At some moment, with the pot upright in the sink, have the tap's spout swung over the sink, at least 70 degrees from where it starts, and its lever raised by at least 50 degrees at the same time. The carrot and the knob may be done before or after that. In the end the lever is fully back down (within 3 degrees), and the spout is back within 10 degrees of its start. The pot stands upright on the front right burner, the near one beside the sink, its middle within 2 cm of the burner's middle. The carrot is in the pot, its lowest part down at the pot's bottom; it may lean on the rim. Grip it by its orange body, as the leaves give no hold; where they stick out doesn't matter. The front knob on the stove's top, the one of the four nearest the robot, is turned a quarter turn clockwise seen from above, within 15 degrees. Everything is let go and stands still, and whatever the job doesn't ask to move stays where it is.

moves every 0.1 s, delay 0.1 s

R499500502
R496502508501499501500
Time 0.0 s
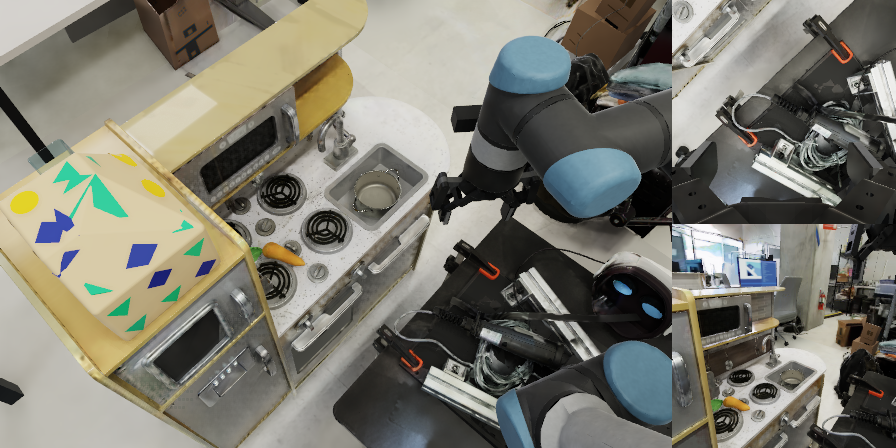C559 R554669354501600496600499507085

R491504518502498502500
R485508530503497503500
R479511543505495505500
R473516556506494506500
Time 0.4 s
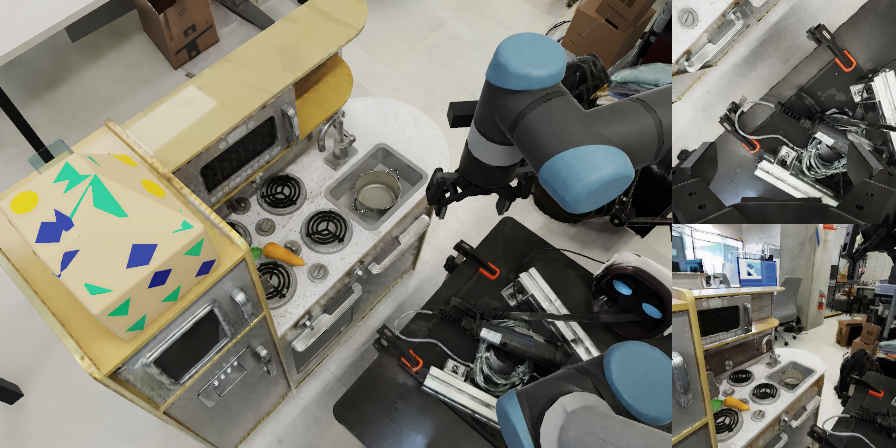C559 R551670359500600498600501509085

R467520568508493507500
R462525578509492508500
R458530586511490509500
R455536593512489510500
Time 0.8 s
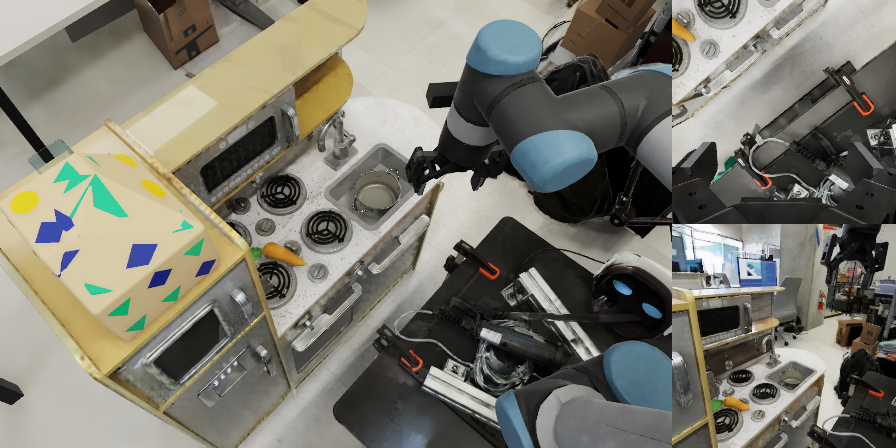C559 R543675375493600505599506515085

R453542597514488510500
R452547600515487510500
R452553601516487510500
R452558599517486510500
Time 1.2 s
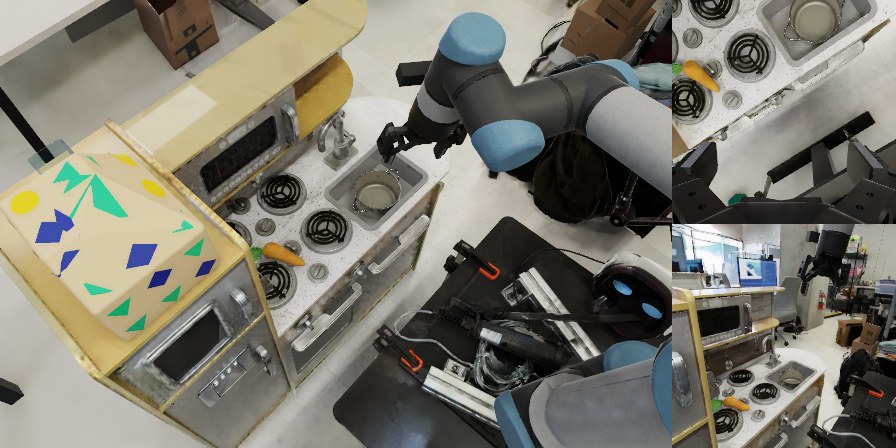C559 R531685399484597515596512526085

R453564596518485510500
R455568592518485510500
R457572585519485509500
R460574578519485508500
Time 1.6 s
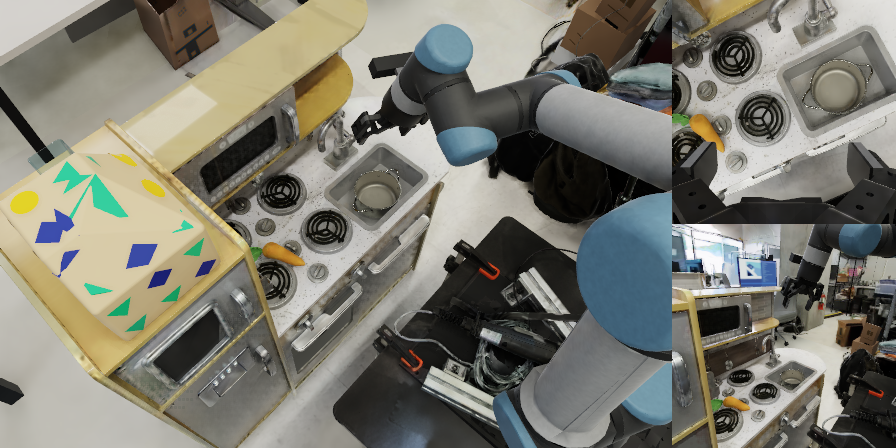C559 R520699422473592527591515540085

R464576570520485508500
R468577561520485507500
R471576552519486506500
R475575543519486506500
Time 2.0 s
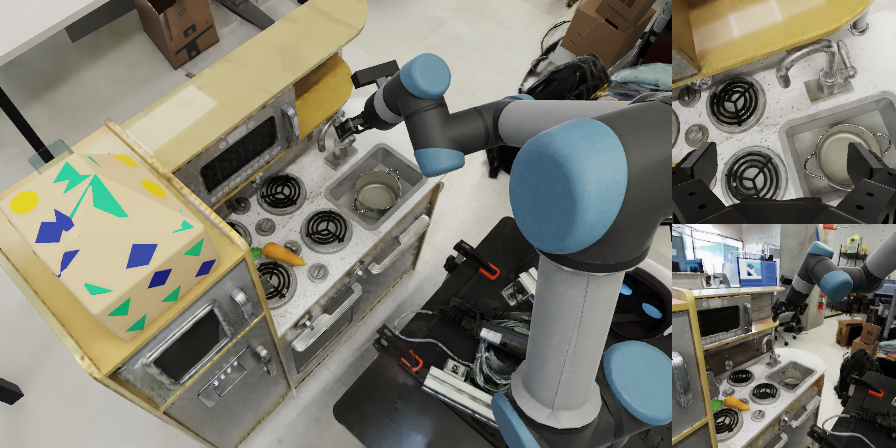C559 R510717439463585538584513553085

R479572534518487505500
R482568526517488504500
R486563518516489504500
R489557512514490503500
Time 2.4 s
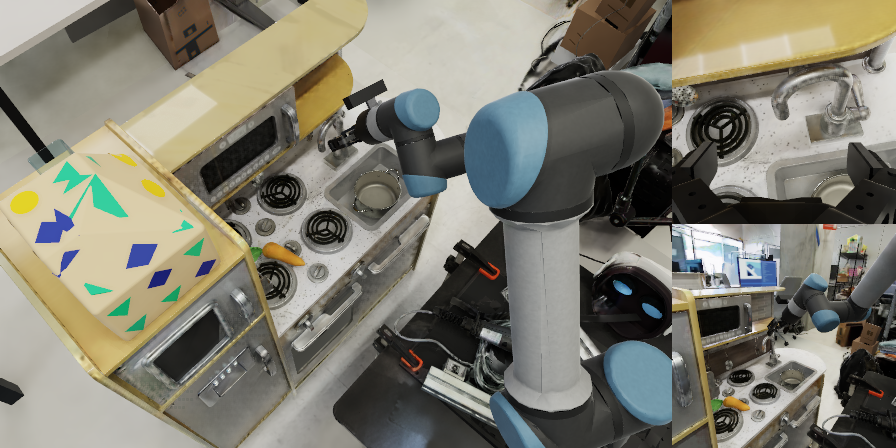C559 R505734447455577546577507563085

R492550508513491503500
R494543504511493502500
R496535502509494502500
R497526500506496501500
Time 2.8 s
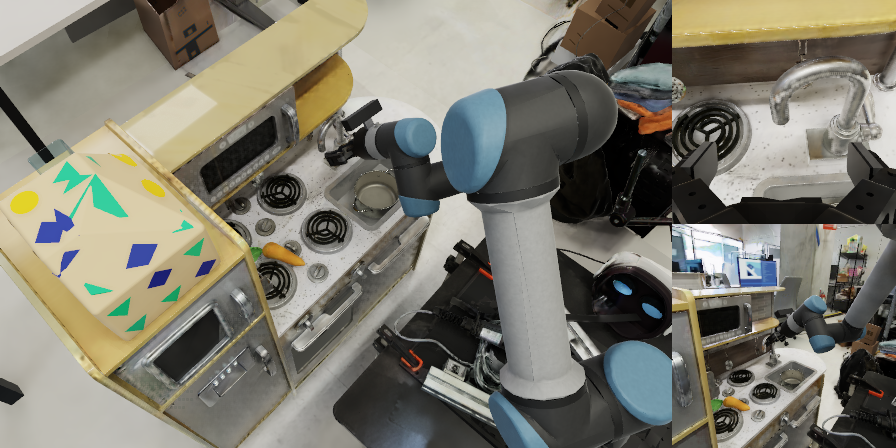C559 R503745449450570551572502569085

R499517500504498500500
R500511499
R500507499
R500505499
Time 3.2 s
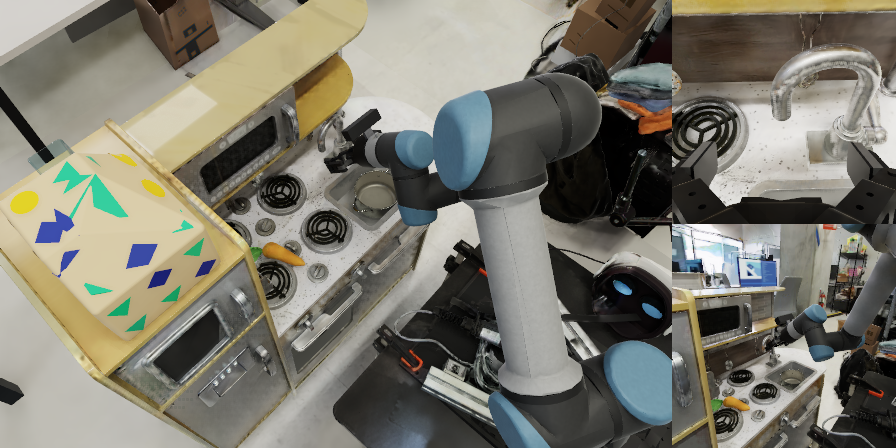C559 R502748449449568552571500570085

R500504499
R500503499
R500502499
hold
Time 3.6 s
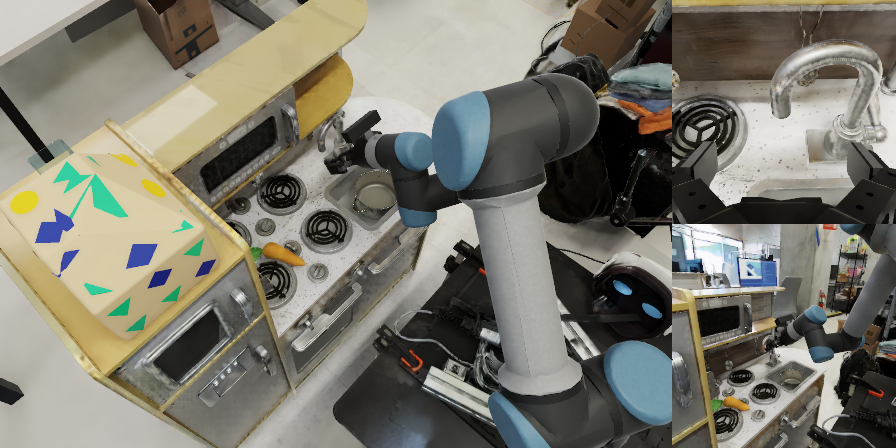C559 R503749449449568552571499570085

hold
hold
hold
R497504502500501501460
R494509505501502501460
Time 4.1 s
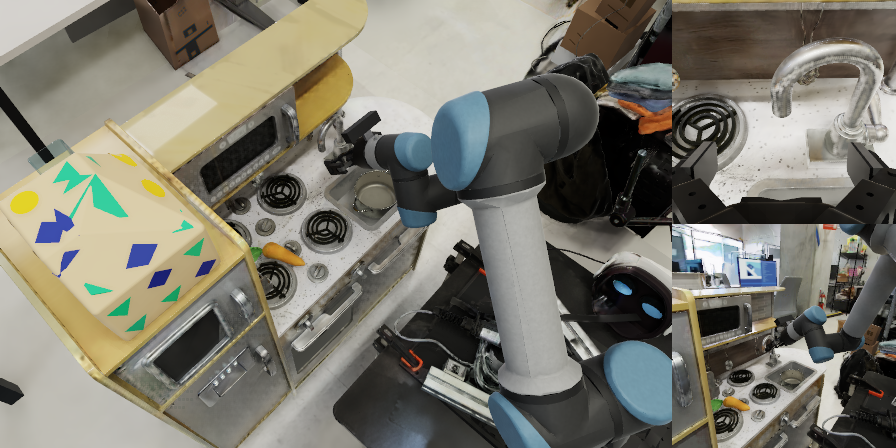C559 R502749449449568552571499570085

R493510506501502502460
R491512509501503502490
R490514510502504502465
R491513509502503502480
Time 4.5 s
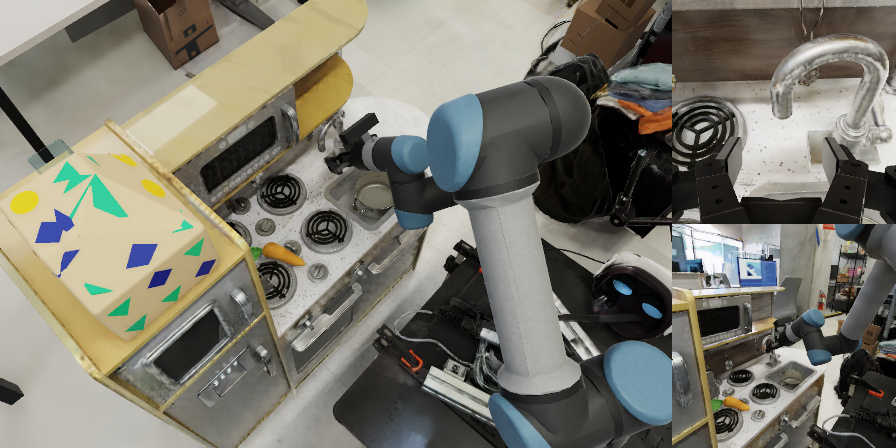C559 R501752450449567554572500569045

R490514510502504502489
R489514511502504502489
R490512510502504502500
R489511511501503502500
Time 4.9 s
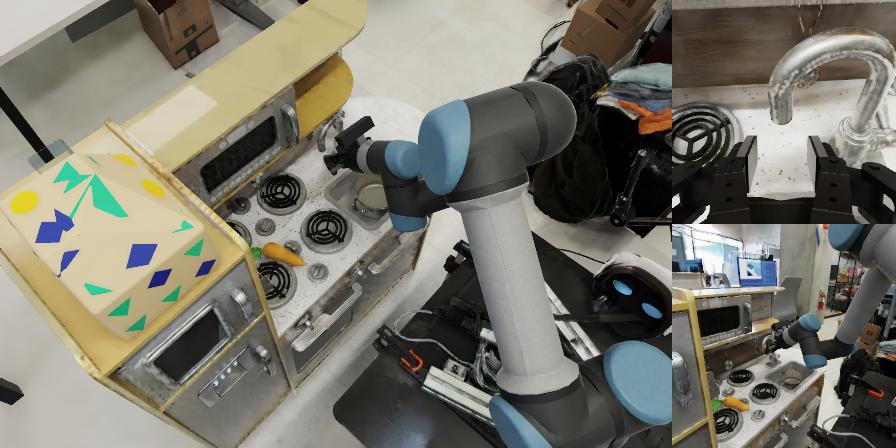C559 R498755453450566556575500567034

R489509511501503501500
R488506512
R488504513
R487503514
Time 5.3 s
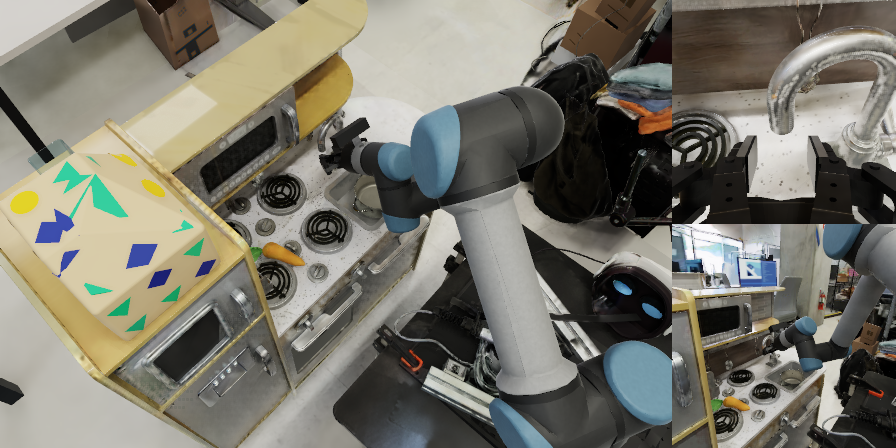C559 R495757455451565558576500565034

R487502514
R489501513
R490501512
R492500509
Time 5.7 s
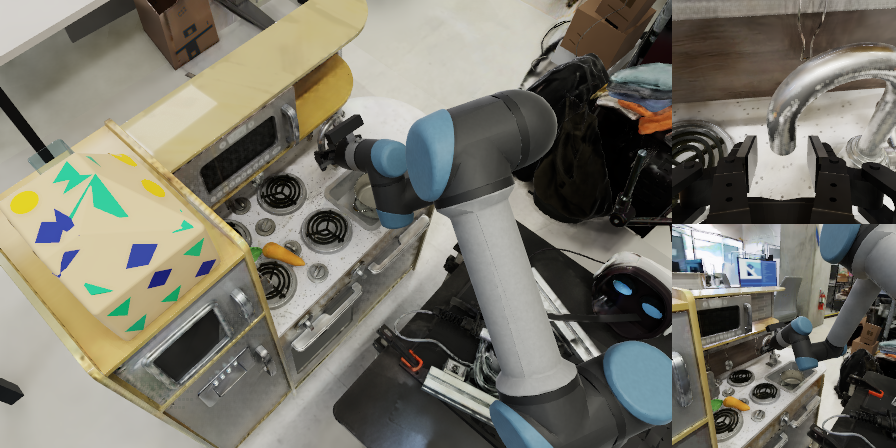C559 R493757459451565558576500565034

R494500507
R496500505
R498501503
R499501502500500500476
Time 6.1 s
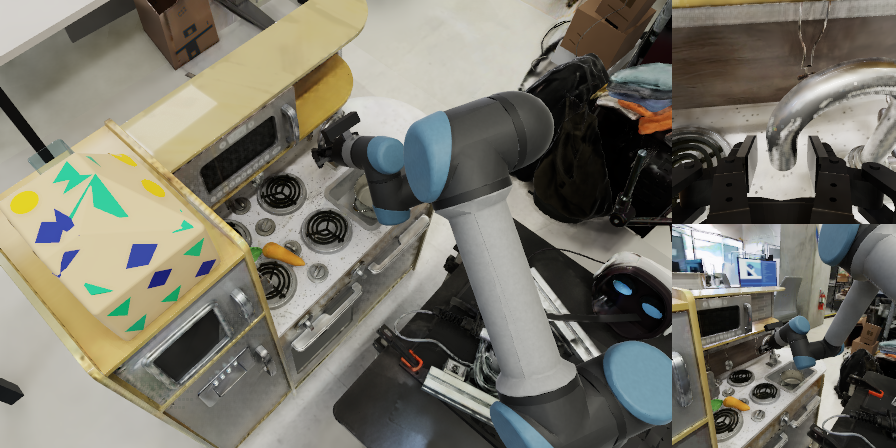C559 R491757460451565558576500565034

R499501501500500500476
R499500501500500500476
hold
R502500499500496500491
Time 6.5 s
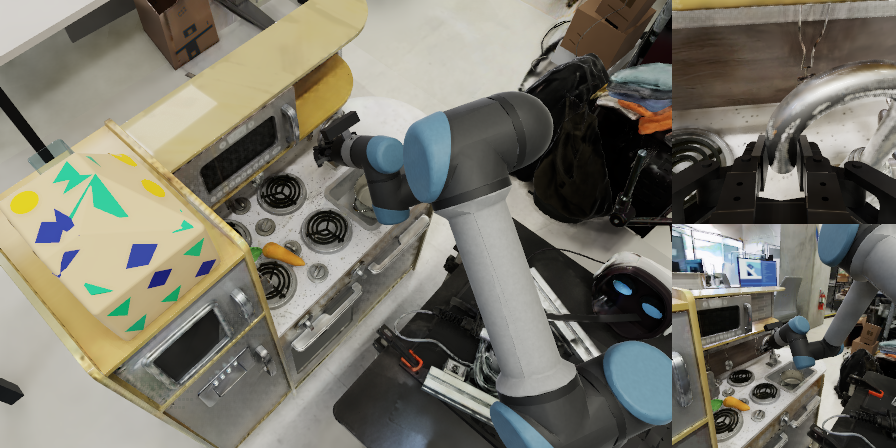C559 R491757460451565558576499565018

R505500497500491500491
R509500494499484501491
R514500491499477501490
R518499490498473501490
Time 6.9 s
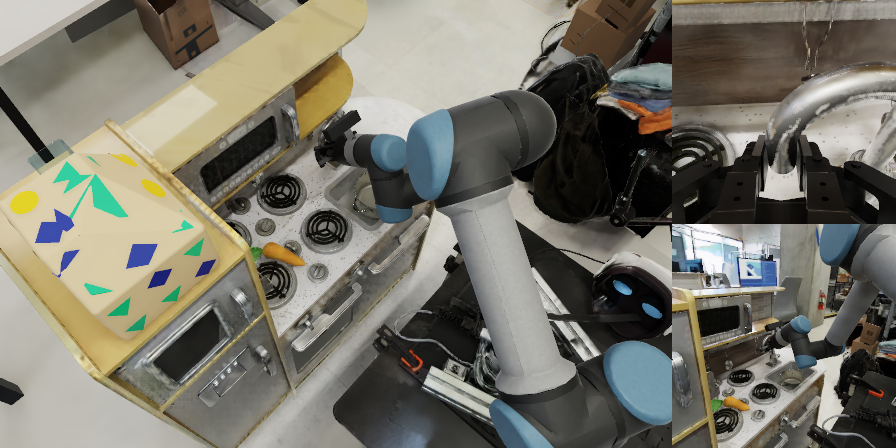C559 R492757460446564554570500571018

R520499489498470500490
R522499490498469500490
R524499491498468500490
R525499493498468500490
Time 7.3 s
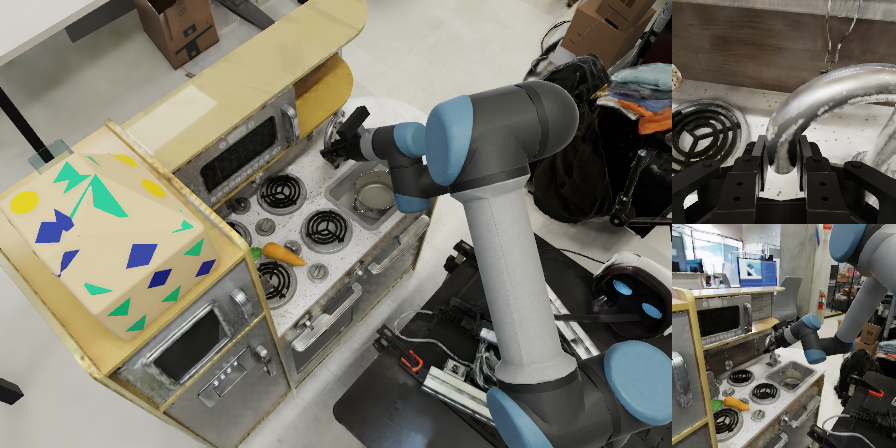C559 R496757458434565538550500587018

R525499494498468501490
R526499496498468501490
R526499498498468501490
R526499499498468501490
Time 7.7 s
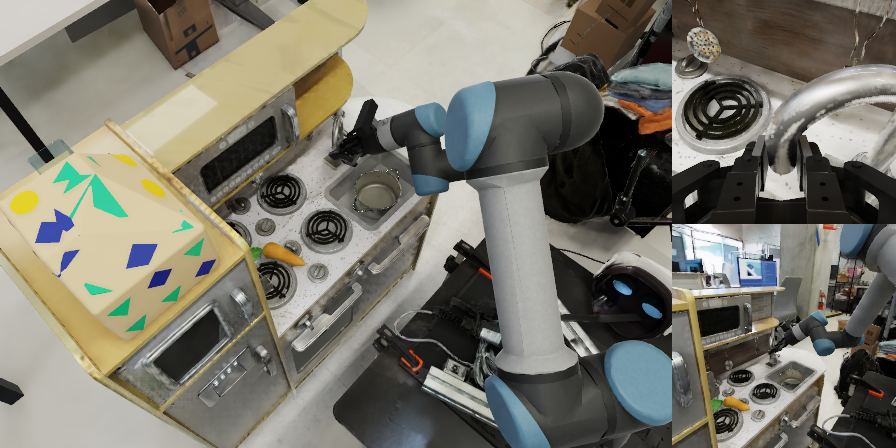C559 R501757456426565517524502597018

R526499501498468501490
R526499503499469501490
R526499504499469500490
R526499506499469500490
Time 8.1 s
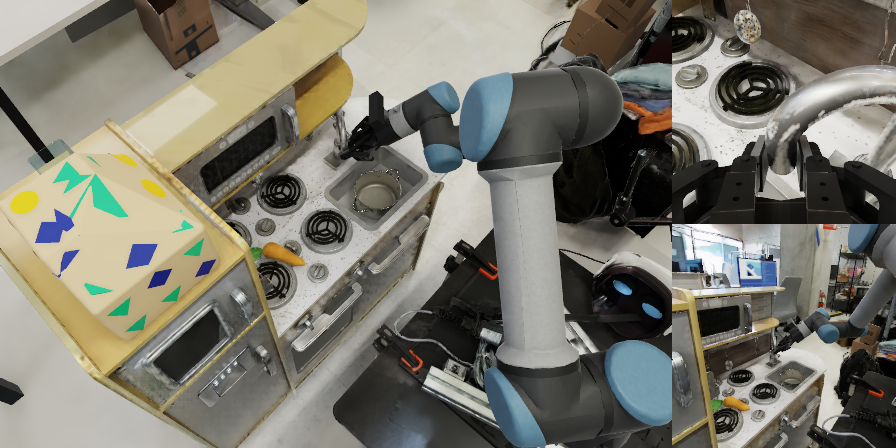C559 R506757456424565496497503600018

R526500508499468500490
R525500510499468500490
R525500511499468500490
R520500510499476500490
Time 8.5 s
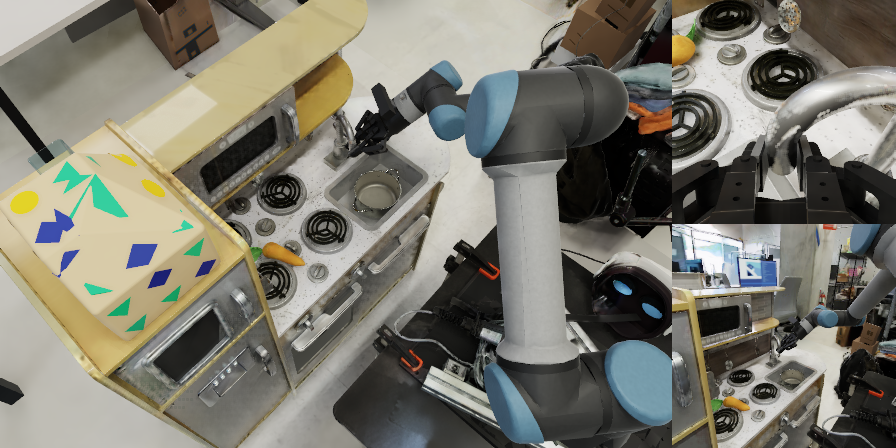C559 R511757458428565475470504595018

R518500510499478500490
R516500510499480500490
R514500509499483500490
R512500509499485500490
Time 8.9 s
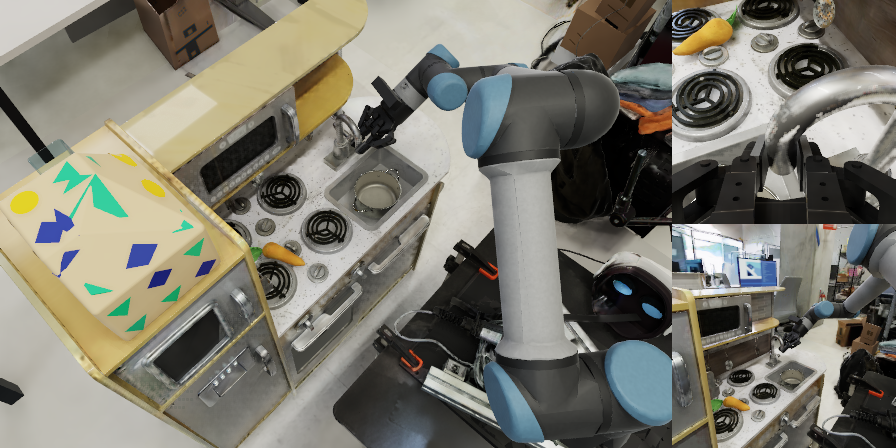C559 R515757460434565461453505588018

R509500507500490501515
R507500505500493501515
R505500503500496500515
R503500502500498500515
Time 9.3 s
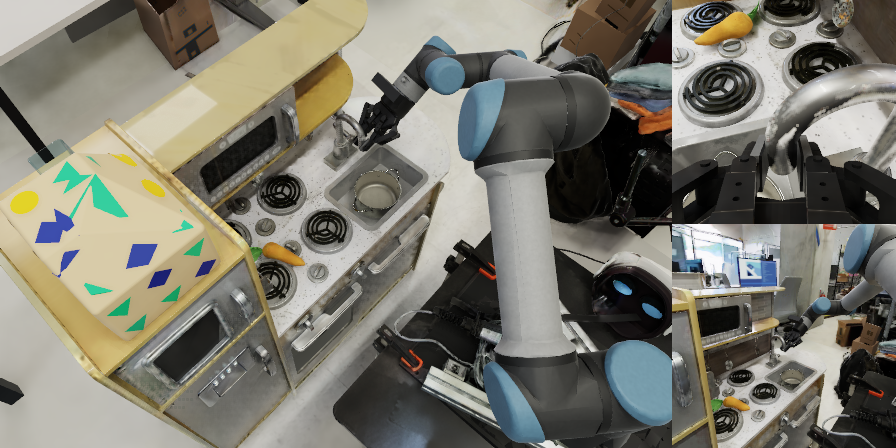C559 R516756461438564455445505584026

R506496504500499500507
R509492506
R509491506
R511488507
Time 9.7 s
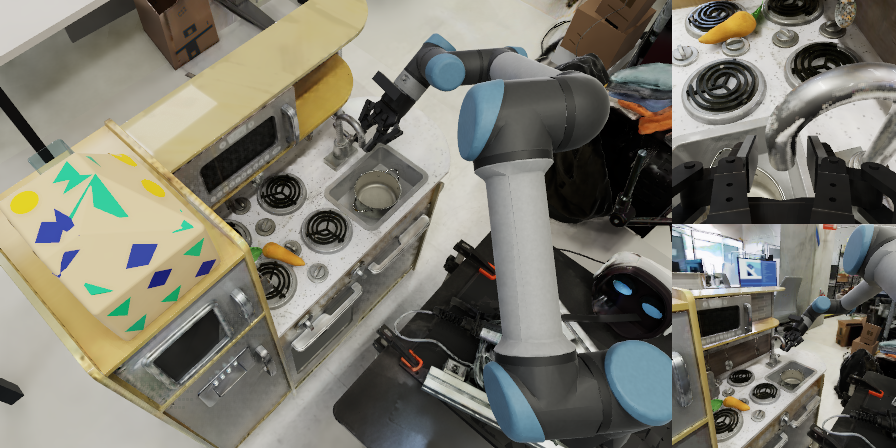C559 R518756462438564455445505583033

R512486508
R510487507
R511484508
R511482509
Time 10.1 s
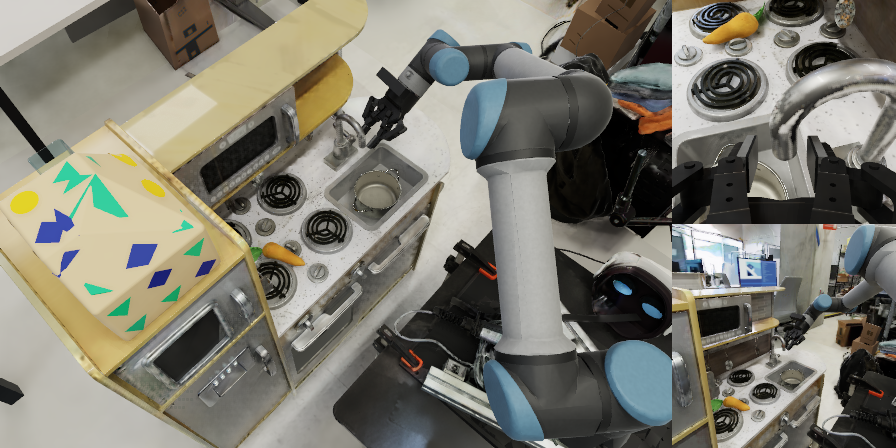C559 R520754463438564454444506583033

R510483509
R507485507
R505488506
R503491504
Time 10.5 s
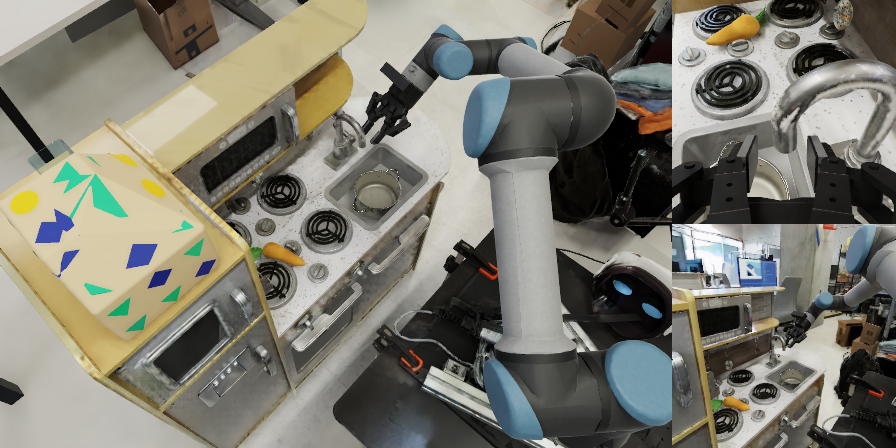C559 R522752464438564454444506583033

R502492503
R502493503
R502493503
R501494503
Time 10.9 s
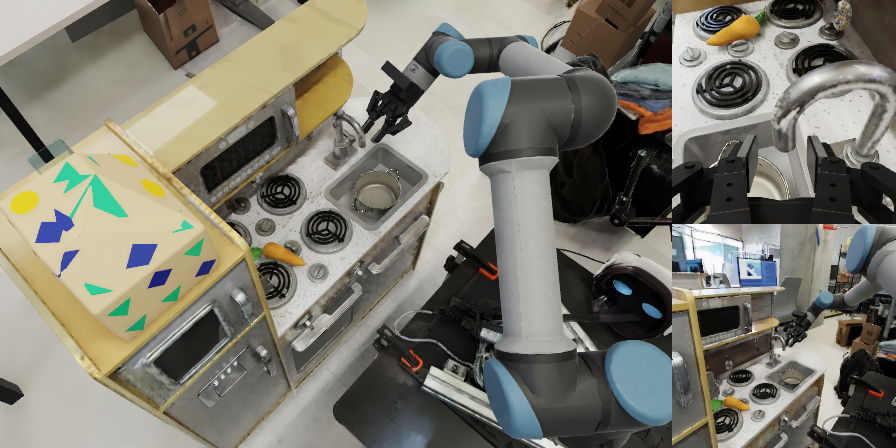C559 R522751465438564454444506583033

R501495502
R500497501
hold
hold
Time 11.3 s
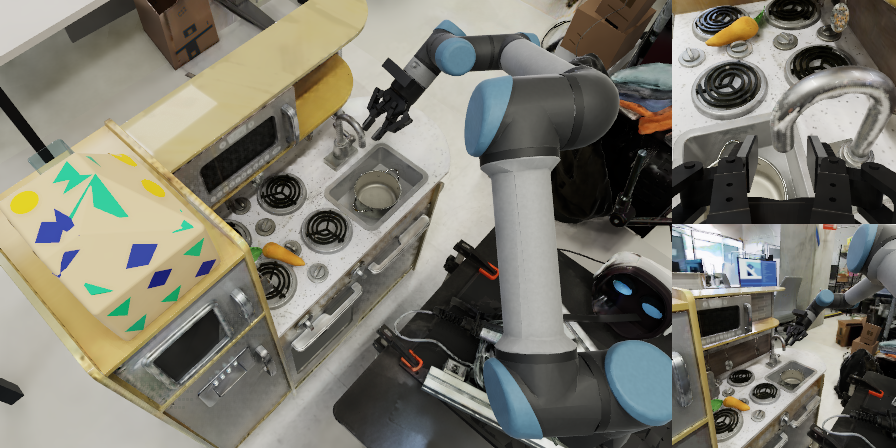C559 R522749465438564455445505583033

hold
hold
R500502499
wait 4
R500504505497505499500
R500507510494509499500
R500510515491512498500
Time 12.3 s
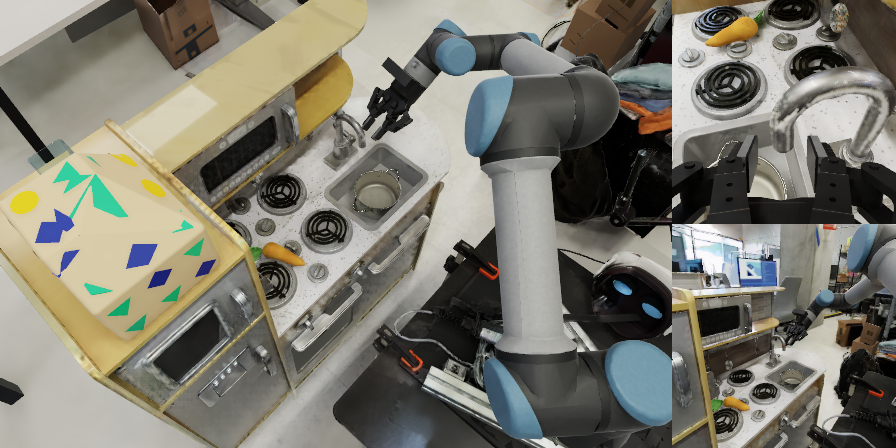C559 R522749466437564456446506584033

R500512518489515498500
R500514520488516498500
R500514521488516498500
R499515521488517498500
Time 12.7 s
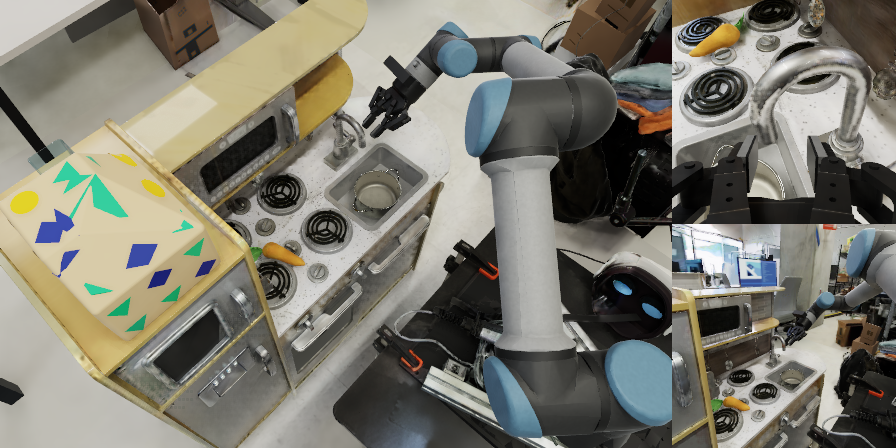C559 R522752470433561458457514589033

R499515521488517498500
R498515521488517498500
R497516521488517498500
R496516521488516498500
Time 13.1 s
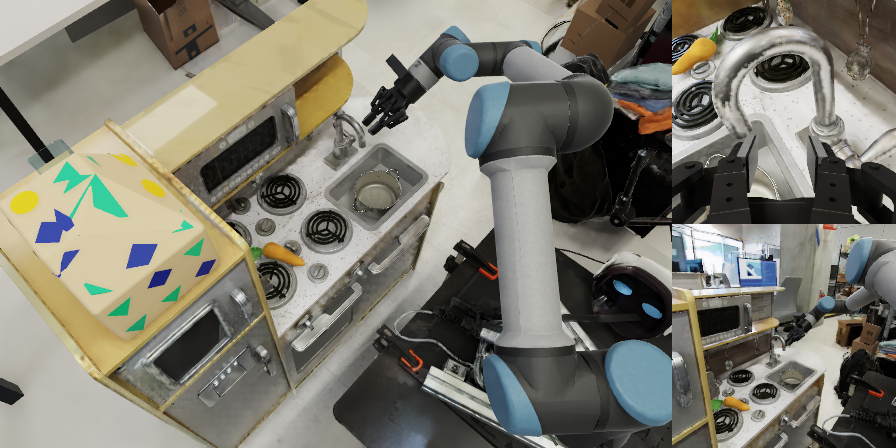C559 R522755475429559462470524592033

R495517520488516498500
R493517520489515498500
R492517519489514498500
R491517518490513499500
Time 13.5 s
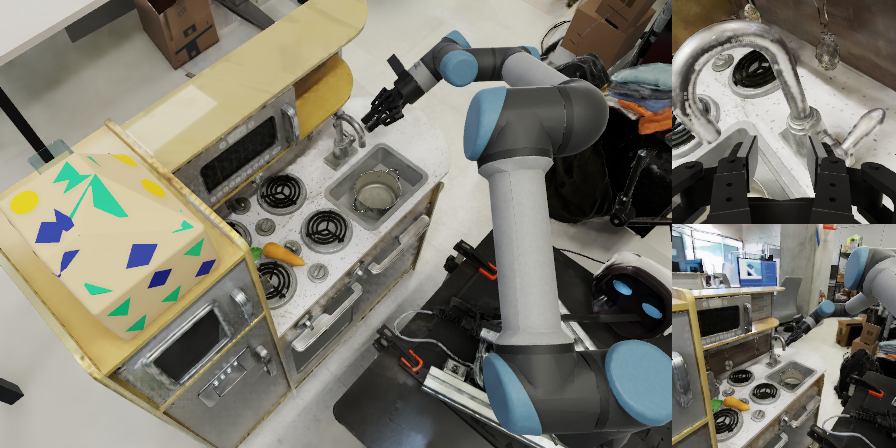C559 R520758480425557466483533593033

R490517517490513499500
R488517516491512499500
R487517516491512499500
R489514512493509499500
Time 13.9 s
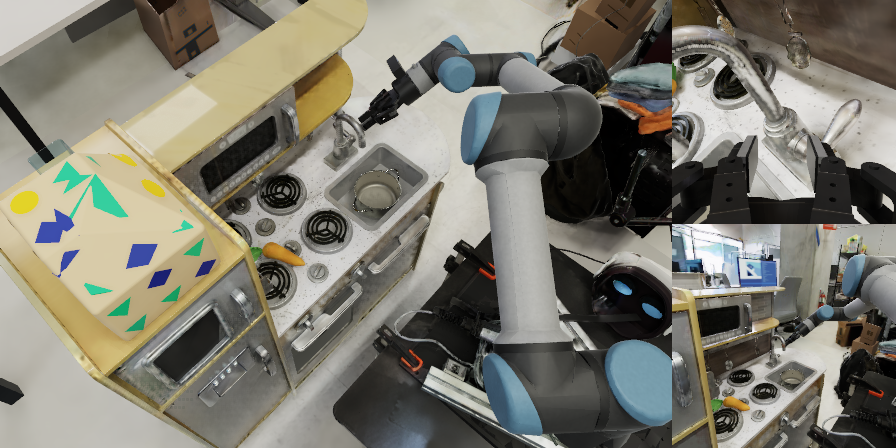C559 R518761484422555470493541591033

R488514511493509499500
R487515511493509499500
R486516512493510499500
R488514510494508499500
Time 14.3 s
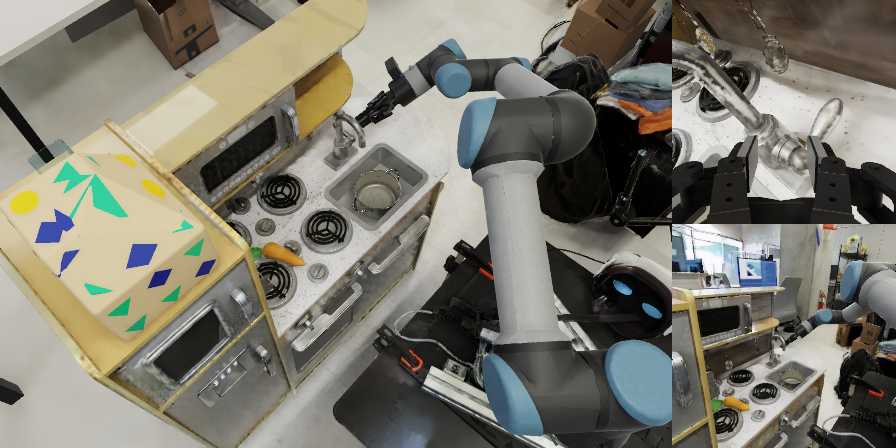C559 R516764487421554473501546589033

R487514511493509499500
R486515511493509499500
R485516512492510499500
R487514510493508499500
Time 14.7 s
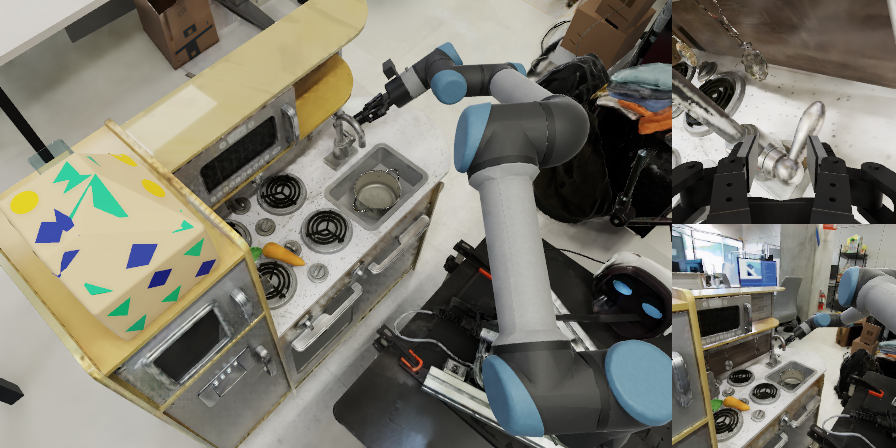C559 R513767490419554476508551586033

R486515509493508499500
R485515509493509499500
R484516509493509499500
R482517506495507499500
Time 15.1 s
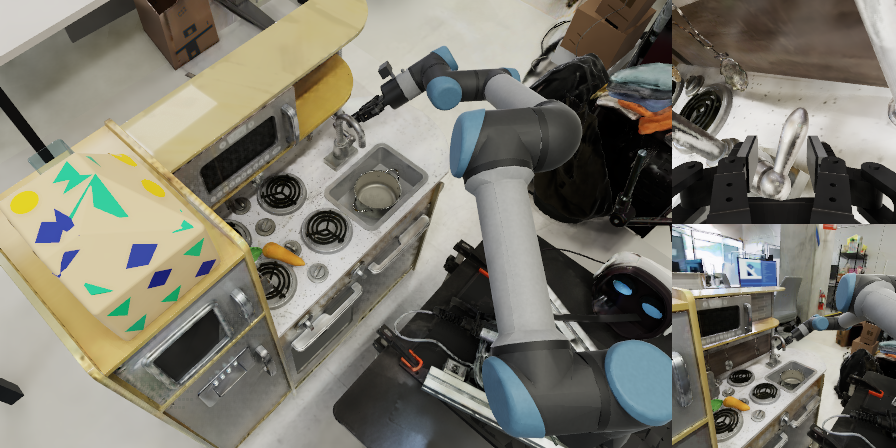C559 R510770493418553479515555582033

R480517503496505500500
R483515501498503500500
R482514499
R481514497
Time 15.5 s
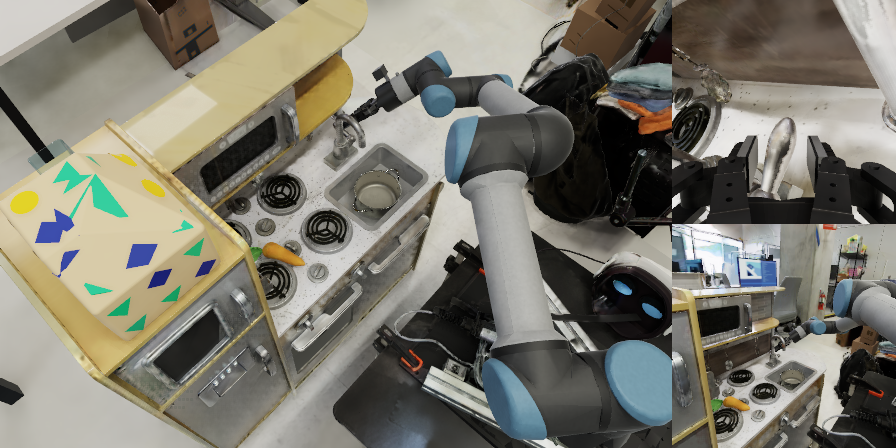C559 R506773494418553481519557580033

R483513496
R484512496
R486511496
R489509497
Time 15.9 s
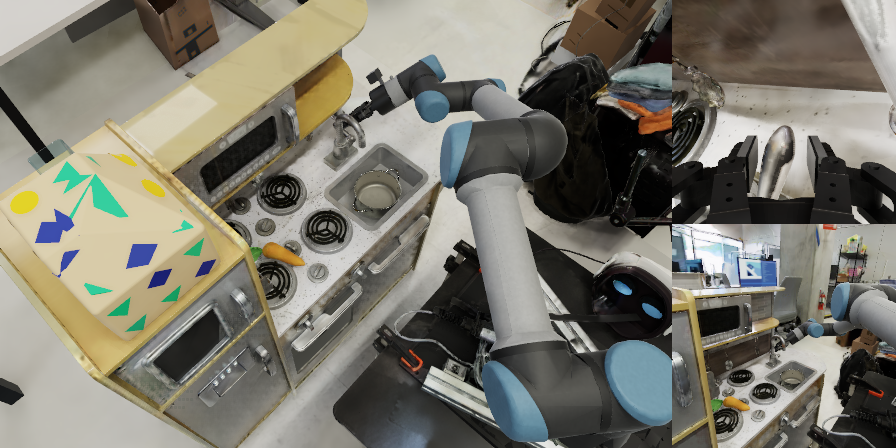C559 R502776493417553481519557580033

R491508497
R494502497
R497498497501499502500
R500493495502499503500
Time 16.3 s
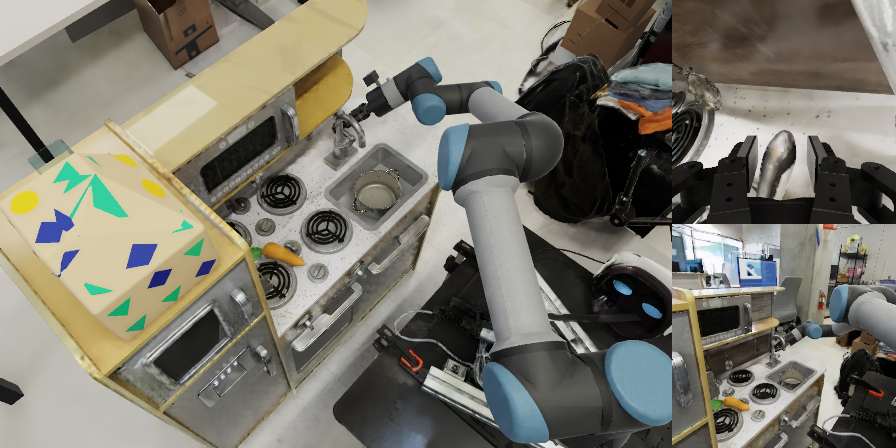C559 R501777493417553481519558580033

R502488494503499504500
R505483493504500505500
R507481493505500506500
R509481492505500506500
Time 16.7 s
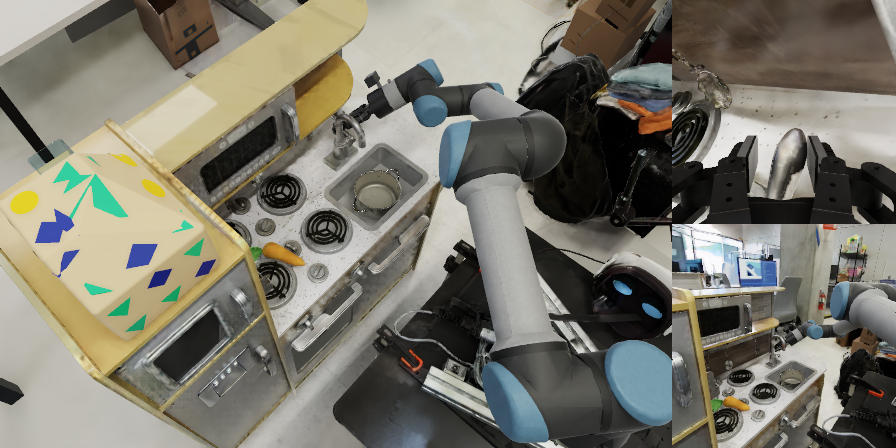C559 R501774491416551482517556581033

R511481492506500506500
R512482491506500506500
R512483491505500506500
R512484491505500505500
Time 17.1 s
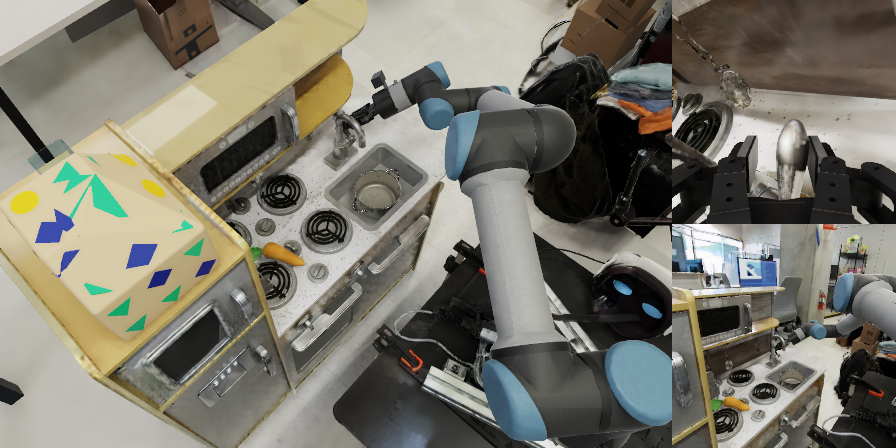C559 R504771489413547484514554583033

R511485492504500505500
R510487493504500504500
R509488495504500504500
R506490497503500503500
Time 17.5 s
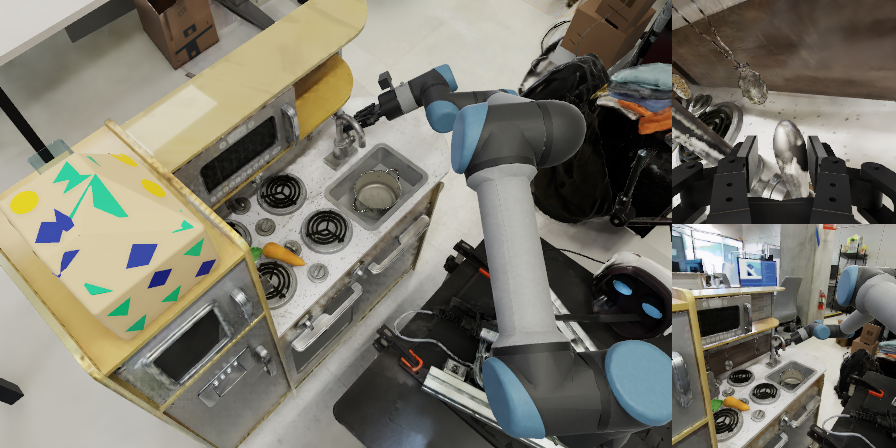C559 R507768486412544485512552585033

R504492499
R502494500
R501495501
R501496501
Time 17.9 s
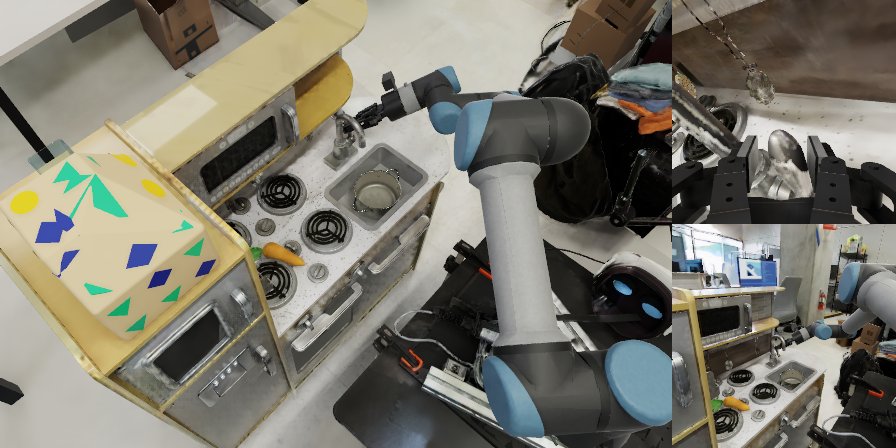C559 R507767486411543486511551586033

R501496501
R500497501
hold
hold
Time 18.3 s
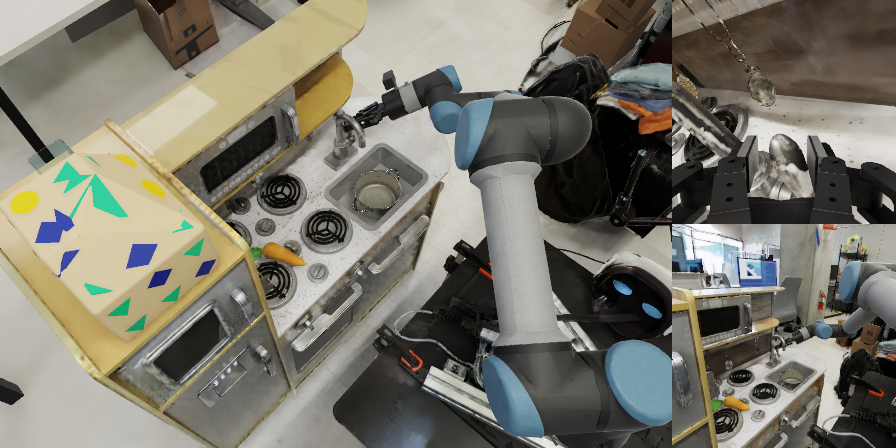C559 R508766486411543486511550586033

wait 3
R497503502499500499500
R495506504498500498500
R492510507497500496500
R489514508496500495500
